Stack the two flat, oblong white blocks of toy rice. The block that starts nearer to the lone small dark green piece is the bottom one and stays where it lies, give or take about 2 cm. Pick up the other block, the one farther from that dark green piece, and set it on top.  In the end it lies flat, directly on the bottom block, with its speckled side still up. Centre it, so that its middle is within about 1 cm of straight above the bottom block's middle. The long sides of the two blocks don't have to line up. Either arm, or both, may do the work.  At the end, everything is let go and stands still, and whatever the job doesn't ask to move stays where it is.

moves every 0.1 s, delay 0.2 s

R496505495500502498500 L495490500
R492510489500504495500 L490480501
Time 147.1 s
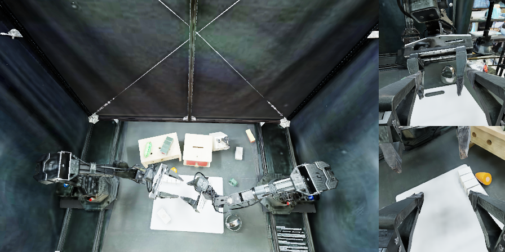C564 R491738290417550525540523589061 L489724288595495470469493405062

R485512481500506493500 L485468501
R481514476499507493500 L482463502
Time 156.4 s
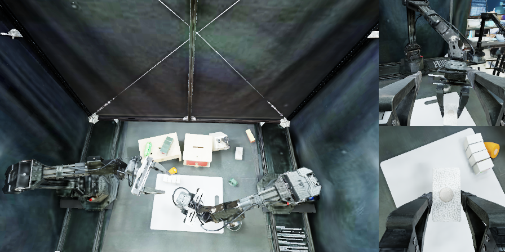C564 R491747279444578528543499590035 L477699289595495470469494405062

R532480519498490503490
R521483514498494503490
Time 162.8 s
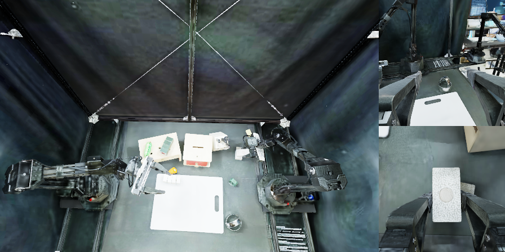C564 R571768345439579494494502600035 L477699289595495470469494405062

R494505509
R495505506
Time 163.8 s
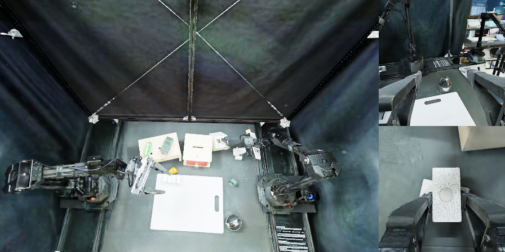C564 R570773348438578495494501600035 L477699289595495470469494405062

R498501499
R498502499
R498502499
R498501499
hold
hold
R499502499
R499502499
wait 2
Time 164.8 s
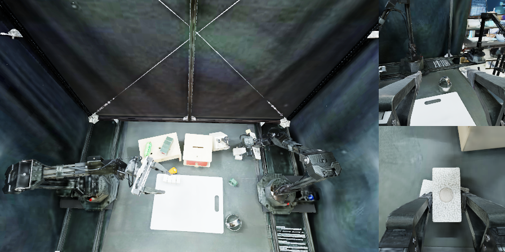C564 R569773348438578496494501600035 L477699289595495470469494405062

hold
hold
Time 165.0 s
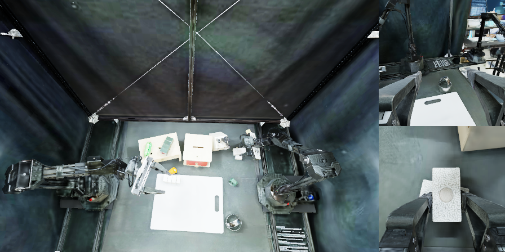C564 R569773348438578496494501600035 L477699289595495470469494405062

hold
hold
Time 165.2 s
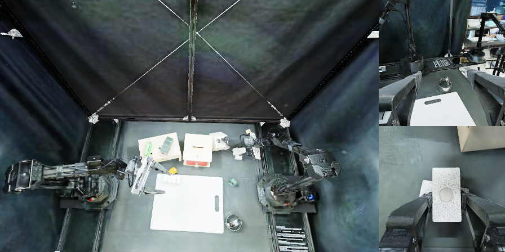C564 R569773348437578496494501600035 L477699289595495470469494405062

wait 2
R500501499500500500515
R500501499500500500515
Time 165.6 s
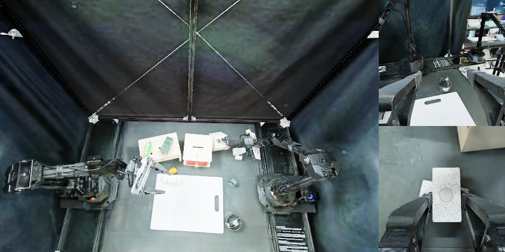C564 R569773348437578496494501600035 L477699289595495470469494405062

R499500499500500500511
R500501497
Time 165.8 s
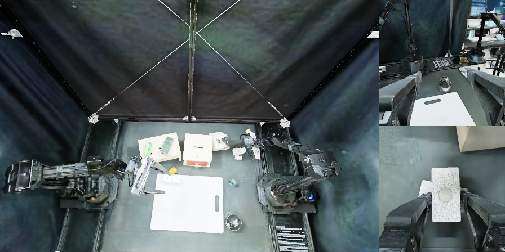C564 R569773349437578497496500600047 L477699289595495470469494405062

R500501497
R500501496
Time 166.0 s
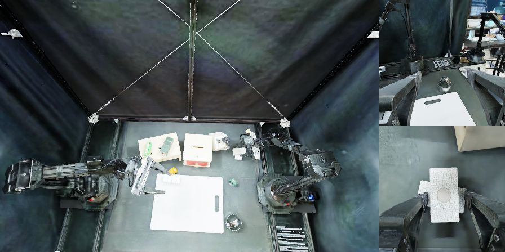C564 R569773349437578497496500600048 L477699289595495470469494405062

R500500497
R500490497499499500512
R500479497500499500512
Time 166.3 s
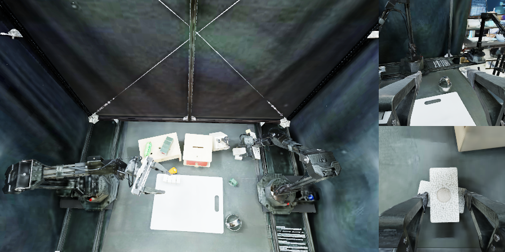C564 R569773349437578497496500600048 L477699289595495470469494405062

R499466498500499500507
R499457501
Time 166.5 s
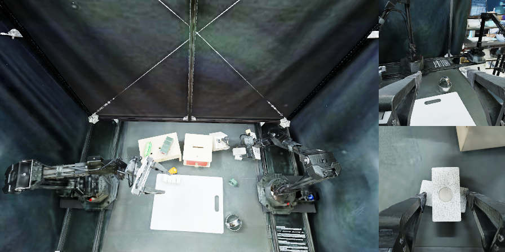C564 R569772348438578496495502600056 L477699289595495470469494405062

R498457503
R499459505503499501500
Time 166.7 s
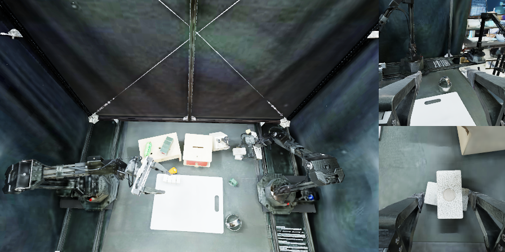C564 R570765347438578495496503600060 L477699289595495470469494405062

R499473503
R499485504
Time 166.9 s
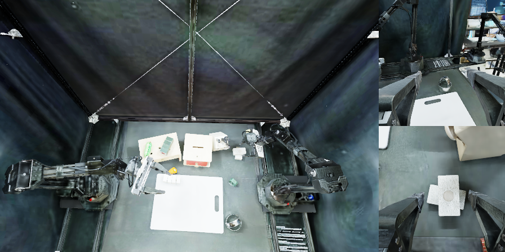C564 R569759347438578495495503600060 L477699289595495470469494405062

R499492505
R499493505
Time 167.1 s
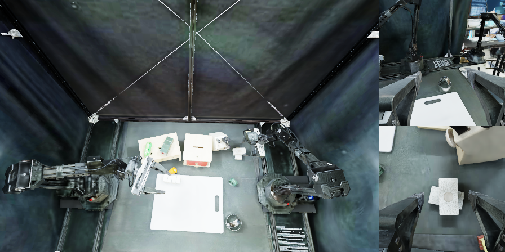C564 R569757347438578495495502600060 L477699289595495470469494405062

R499494505
R499494505
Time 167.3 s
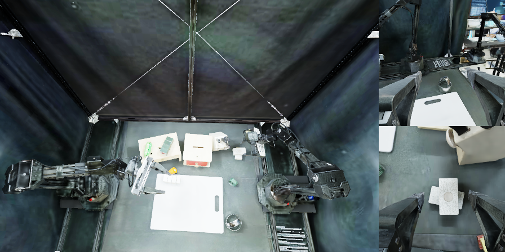C564 R569756347438578495495502600060 L477699289595495470469494405062

R499493505
R499493505
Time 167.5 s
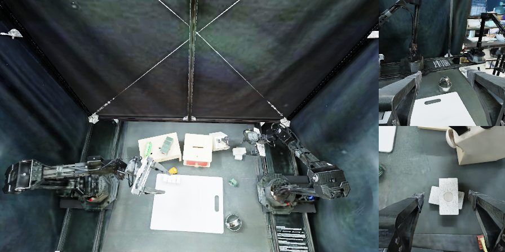C564 R569756347438578495495502600060 L477699289595495470469494405062

R499493505
R499493505
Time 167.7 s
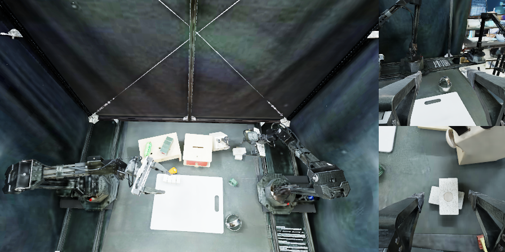C564 R569756347438578495495502600060 L477699289595495470469494405062

R499493505
R499494505
